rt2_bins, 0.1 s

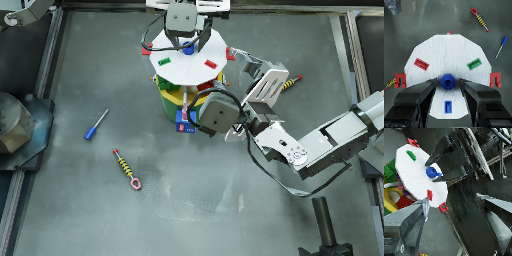R 5 -44 302, 86 46 -20, 41 -40 82, 63. L 99 27 245, -25 2 -97, 6 100 1, 37. Camera -374 3 836, 44 2 -90, 3 -100 -1

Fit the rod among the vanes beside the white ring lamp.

0 128 128 128 128 128 128 0 129 128 130 128 128 129 103
